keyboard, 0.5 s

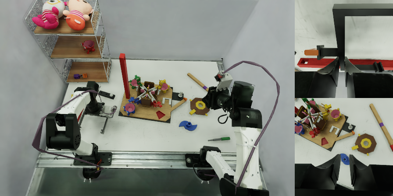R 302 657 390, -30 56 77, 95 8 31, 20. L -305 890 413, 1 100 1, -16 1 -99, 12. Camera 953, 2 86 51, 100 -3 0

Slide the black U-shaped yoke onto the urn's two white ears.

R> x1 L> x12
